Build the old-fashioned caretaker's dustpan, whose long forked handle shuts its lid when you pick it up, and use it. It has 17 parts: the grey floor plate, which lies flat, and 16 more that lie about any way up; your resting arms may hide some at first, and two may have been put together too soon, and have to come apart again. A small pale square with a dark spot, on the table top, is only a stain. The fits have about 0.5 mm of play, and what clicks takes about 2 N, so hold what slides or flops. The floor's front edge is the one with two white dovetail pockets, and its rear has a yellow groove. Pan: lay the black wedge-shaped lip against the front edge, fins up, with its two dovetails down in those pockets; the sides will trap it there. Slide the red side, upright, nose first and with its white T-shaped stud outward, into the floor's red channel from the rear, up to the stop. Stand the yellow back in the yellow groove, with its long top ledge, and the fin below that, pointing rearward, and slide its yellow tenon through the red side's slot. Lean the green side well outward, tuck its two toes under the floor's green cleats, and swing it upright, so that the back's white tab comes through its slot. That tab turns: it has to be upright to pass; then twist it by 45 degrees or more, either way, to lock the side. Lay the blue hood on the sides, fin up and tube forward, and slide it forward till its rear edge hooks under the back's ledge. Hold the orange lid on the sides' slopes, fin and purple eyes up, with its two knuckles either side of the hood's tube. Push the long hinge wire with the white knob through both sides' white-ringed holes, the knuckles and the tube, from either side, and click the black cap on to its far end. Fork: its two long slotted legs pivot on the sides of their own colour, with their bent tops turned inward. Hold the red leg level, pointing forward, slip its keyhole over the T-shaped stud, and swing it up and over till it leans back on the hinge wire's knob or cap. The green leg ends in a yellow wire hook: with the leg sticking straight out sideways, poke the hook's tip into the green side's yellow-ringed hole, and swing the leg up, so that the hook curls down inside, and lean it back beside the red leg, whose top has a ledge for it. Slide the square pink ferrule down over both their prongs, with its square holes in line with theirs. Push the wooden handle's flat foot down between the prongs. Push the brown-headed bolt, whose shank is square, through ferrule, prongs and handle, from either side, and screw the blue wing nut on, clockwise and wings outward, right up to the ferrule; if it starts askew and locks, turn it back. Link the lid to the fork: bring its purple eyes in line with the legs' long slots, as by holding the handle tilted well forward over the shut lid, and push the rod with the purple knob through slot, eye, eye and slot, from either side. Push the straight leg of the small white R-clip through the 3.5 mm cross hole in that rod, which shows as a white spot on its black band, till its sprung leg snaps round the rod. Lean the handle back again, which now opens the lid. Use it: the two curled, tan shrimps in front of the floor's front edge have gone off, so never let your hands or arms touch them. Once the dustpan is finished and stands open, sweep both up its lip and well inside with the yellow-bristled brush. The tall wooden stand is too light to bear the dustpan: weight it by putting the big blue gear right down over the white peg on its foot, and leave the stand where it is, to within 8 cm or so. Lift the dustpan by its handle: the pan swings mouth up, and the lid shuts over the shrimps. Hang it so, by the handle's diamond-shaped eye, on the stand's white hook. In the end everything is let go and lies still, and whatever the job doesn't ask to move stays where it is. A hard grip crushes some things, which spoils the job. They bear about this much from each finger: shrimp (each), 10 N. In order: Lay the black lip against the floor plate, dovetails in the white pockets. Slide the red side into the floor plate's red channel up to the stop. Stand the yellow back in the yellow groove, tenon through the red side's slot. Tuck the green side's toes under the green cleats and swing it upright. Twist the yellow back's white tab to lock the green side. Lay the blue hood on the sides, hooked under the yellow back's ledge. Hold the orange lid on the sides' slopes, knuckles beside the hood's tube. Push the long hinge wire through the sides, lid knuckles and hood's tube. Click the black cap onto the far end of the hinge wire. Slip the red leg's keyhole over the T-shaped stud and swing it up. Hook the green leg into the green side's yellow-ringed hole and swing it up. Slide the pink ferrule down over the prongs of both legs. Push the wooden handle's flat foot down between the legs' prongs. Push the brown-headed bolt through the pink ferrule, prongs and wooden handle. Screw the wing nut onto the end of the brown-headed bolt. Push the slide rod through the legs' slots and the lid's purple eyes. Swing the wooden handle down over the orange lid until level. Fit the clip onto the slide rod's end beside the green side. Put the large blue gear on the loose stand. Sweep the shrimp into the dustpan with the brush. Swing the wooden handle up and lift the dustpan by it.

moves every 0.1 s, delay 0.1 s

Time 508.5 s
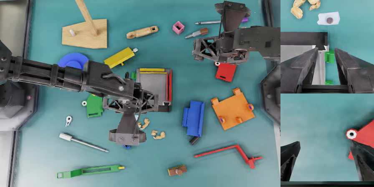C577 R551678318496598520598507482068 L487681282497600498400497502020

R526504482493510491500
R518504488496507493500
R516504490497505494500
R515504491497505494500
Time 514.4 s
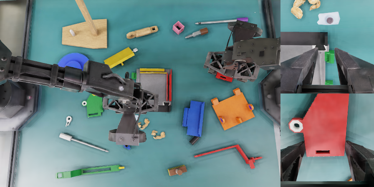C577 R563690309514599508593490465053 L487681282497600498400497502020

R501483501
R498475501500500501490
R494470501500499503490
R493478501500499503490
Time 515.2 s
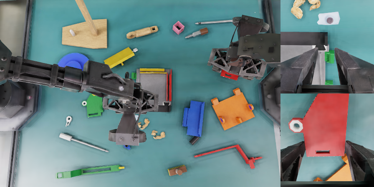C577 R565682308516599507593487465053 L487681282497600498400497502020

R495495502
R497497501
hold
hold
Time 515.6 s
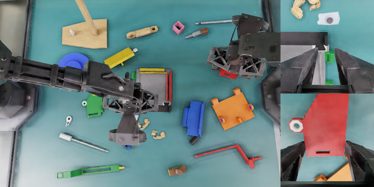C577 R563681309514599507593490466053 L487681282497600498400497502020

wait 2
R488495498501495504490 L497487500500500496495
R476490496502491508490 L496473500500499492495
R471487493502488510490 L494460499500499489500
R471486491502488510490 L493456498501499488500
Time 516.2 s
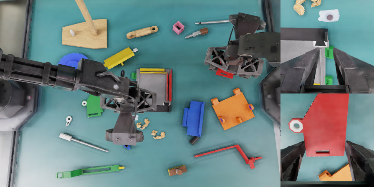C577 R558678308506599510596497473053 L486674282504600498400504501016

R471486491502488509490 L492457499501499487500
R481491493502493506490 L493471499501499491500
R479489492502492507490 L494472500500499490500
R475486490502490509490 L495468500500499488500
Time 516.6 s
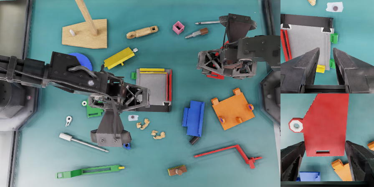C577 R551675306498599512598505483053 L485662282516599499401516501016

R472484489502489510490 L496464500500499487500
R469480485503487512490 L499460498500499484500
R465475482503484513490 L502457498500499481500
R462471478504483515490 L509455498500499479500
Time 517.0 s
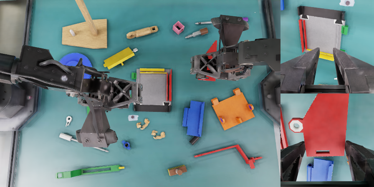C577 R542670303484598514599516497053 L484649281533594500406533500016

R463469476503483515490 L514456497500499478500
R464467473503483516490 L521459496499499479500
R466466472503483516490 L526460495499500479500
R468464470503483516490 L530462495498500480500
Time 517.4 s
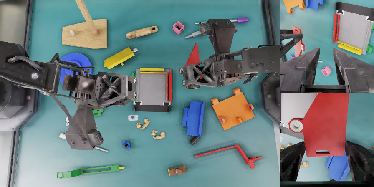C577 R530659294463592512592534520053 L490632280558581500419558499016

R469462468504483516490 L533460494498500479500
R473462469503484515490 L523473496498500486500
R478467472502486513490 L512487497499500493500
R483472478502490511490 L506496499
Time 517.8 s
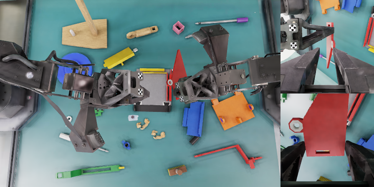C577 R522649286449585508581546536053 L497623279571571499429571499016

R487479483501493508490 L505498499
R490482486501494507490 L504498500
R491483487501494507490 L504498500
R492484488501494506490 L503500500
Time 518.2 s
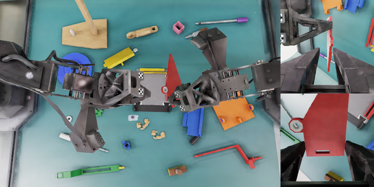C577 R518643281441581504574552544053 L498622279572570499430572499016

R493485489501495505490 L502500500
R493486491500496505490
R494488491500496505490
R494488491500496505490
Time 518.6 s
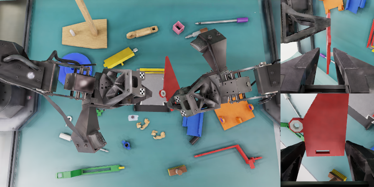C577 R517641279438579503570553547053 L498622279572570499430572499016

R494488490500496505490
R495489491500497504490
R496491493500498503490
R497493496500499503490
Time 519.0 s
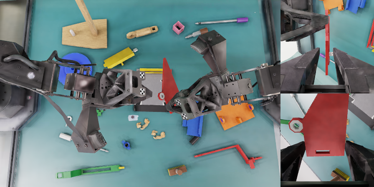C577 R516639277436577501568555549053 L499622279572570499430572499016

R497494497
R497494497
R498496497
R498496497
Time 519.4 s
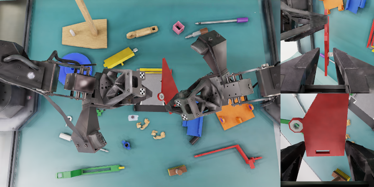C577 R516638277435576501567556550053 L499622279572570499430572499016

R498496498
R499497499
hold
hold
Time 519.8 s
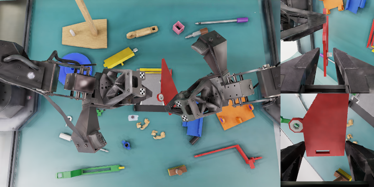C577 R515637276434575501566557550053 L499622279572570499430572499016

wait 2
L507505500
L513509500
L512508500
L511506500
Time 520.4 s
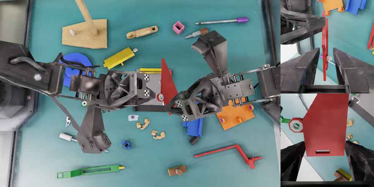C577 R515637276434575501566557550053 L501625278572570498430572499016

L511506501
L509506501
L507505502
L507505503
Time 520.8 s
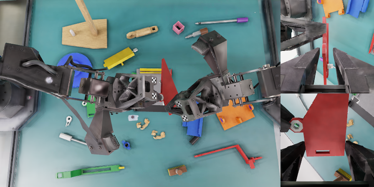C577 R515637276434575501566557550053 L504627278571570498430571499016

L507504503
L507504504
L507504504
L507504504
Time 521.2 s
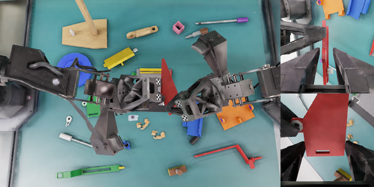C577 R515637276434575501566557550053 L506629277571570498430571499016

L505501504
L503500503
L501499504
L501498504
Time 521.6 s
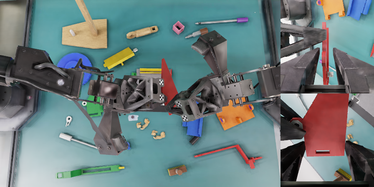C577 R515637276434575501566557550053 L507630277571570498430571499016

L501498504
L501498504
L500499502
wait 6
L500499500499500500485
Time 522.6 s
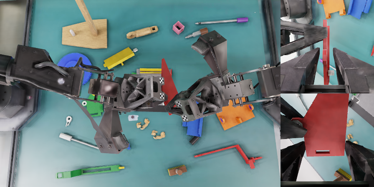C577 R515637276434575501566557550053 L507629278572570498430572499016

L501500500499500500485
L500501500500500501495
hold
hold
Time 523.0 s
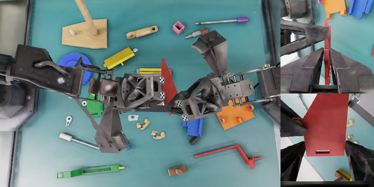C577 R515637276434575501566557550053 L507629278572569498431572498005

hold
hold
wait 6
R500501500500499499514
R500501500500500499511
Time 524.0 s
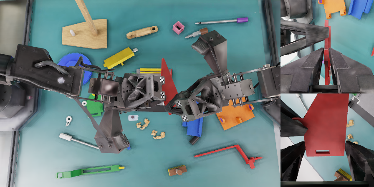C577 R515637276434575501566557550054 L507629278572570498430572498005

R499500500500500500508
R498499501
R498499500
hold
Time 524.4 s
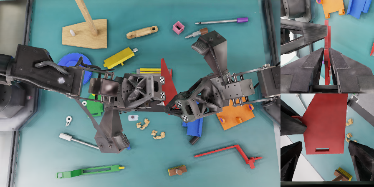C577 R516637276435576501566557549063 L507629278571570499430571498005

R506491501
R514483501
R520475500
R522472499
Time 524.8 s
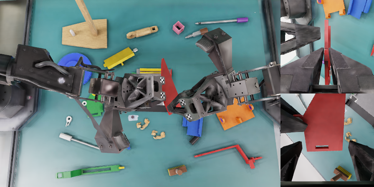C577 R518634277435576501566556549063 L507629278571570498430571498005

R515482499
R508491499
R503498499
R501499499
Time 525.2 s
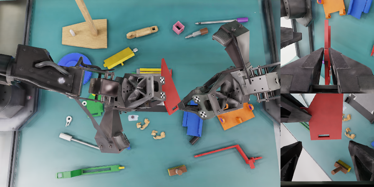C577 R523629277435576501566557549063 L507629278571570498430571498005

R501499498
R501499499
hold
hold
hold
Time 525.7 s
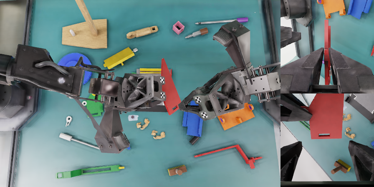C577 R523628276434575501566557549063 L507629278571570498430571498005

hold
R509496504497506497460
R517492507493511494460
R515492511491515492472
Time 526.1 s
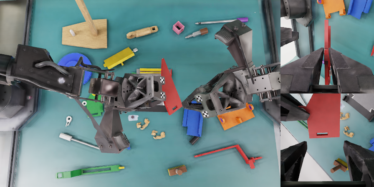C577 R526627277437578501570556544030 L507629278571570498430571498005

R510495514489517492491
R504499517489518491500 L499503506494495501497
R501502519488519491500 L498506512489490501497
R498504518488518490500 L497510519486486502497
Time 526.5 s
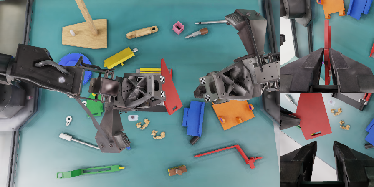C577 R528625280445584502582553522021 L507630280571570498430571491005

R496505518488518490500 L496510521485484503497
R494506518488518490500 L496510520484484503497
R494507519488519490500 L495510520484484503497
R494507519488519490500 L495511519484484503497
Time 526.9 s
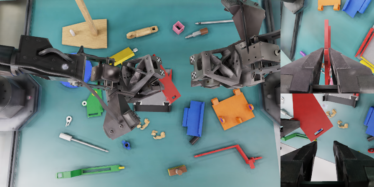C577 R526625286455589500589545497021 L507633287570572498432565465005

R493507519488519490500 L495510519484483503497
R492507519487518491500 L495510518484483503497
R492507520487518491500 L494510519484484503497
R492507520487518491500 L494511519484484503497
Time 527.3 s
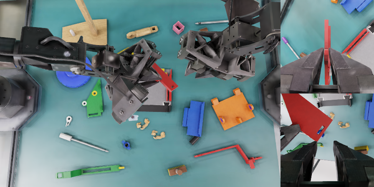C577 R524626291464593496591534475021 L505635293569573498439555443005

R491507521487519491500 L494512519484483502497
R491507521486519491500 L493511518484483502497
R490508522486518491500 L493510517484483502497
R490508523486518492500 L494510518484483502497
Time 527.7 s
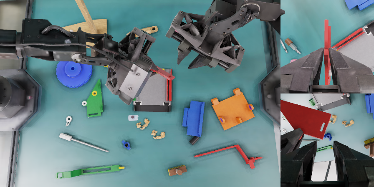C577 R520627297471595488585520452021 L504638300568574498452541422005

R490508524486518492500 L494510517484483502497
R490508525486518492500 L493511517484483502496
R490508525486518492500 L493510517485484502497
R490509527486518492500 L493510517485484502497
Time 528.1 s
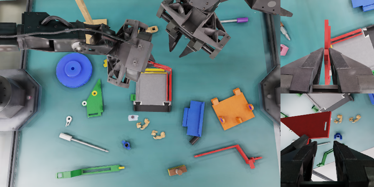C577 R515629305477595479575503434021 L502640306567574498470524408005

R489509527485518492500 L493510516485483502497
R488510529485518492500 L492511516484483502497
R488511531485518493500 L492511516484484501497
R486514531485517493500 L492511516484483501497
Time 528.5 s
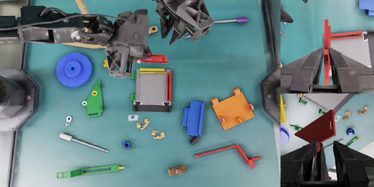C577 R510632315480592467559485421021 L499643312567574498490506401005

R485515531485516494500 L492510516485483501497
R490510520490511496500 L495508510490490501497
R489510514493508497500 L495507508491491501496
R486509510494507498500 L495507507492491501497
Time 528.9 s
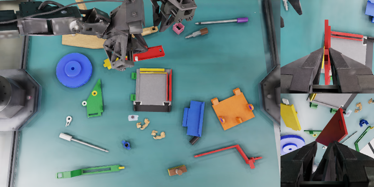C577 R505637326479589459545471415021 L497644317568573498508490401005

R485511510494506497500 L495507507492491501497
R489508508495505498500 L496506506493493501497
R496503506497504499500 L495507508492492501497
R500499503498503499500 L494507509491490501497
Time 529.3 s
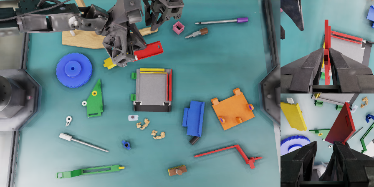C577 R500641329479587455541466415021 L496645320568573498518481403005

R501497501498502499500 L493508509491490501497
R502498501 L495507506494493501497
R502497500 L496506505494494501497
R502497501498503500500 L496506505493494501497
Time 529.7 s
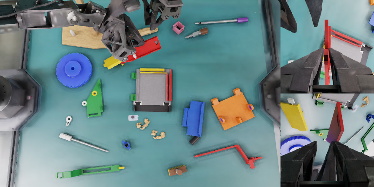C577 R499641329480587455540465415021 L495647323569573499529472408005

R501497501 L495507507493493501497
L495506507493492501497
R501499498 L496506504495495501497
L497505501497498501497
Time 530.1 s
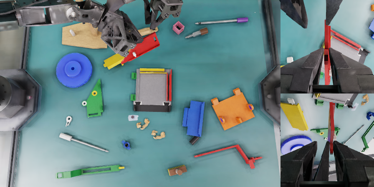C577 R499641329479586454538464415021 L494647325569572499536465413005

L498506499
R501499499 L498505499
R501499499 L498505499
R501499499 L498505499
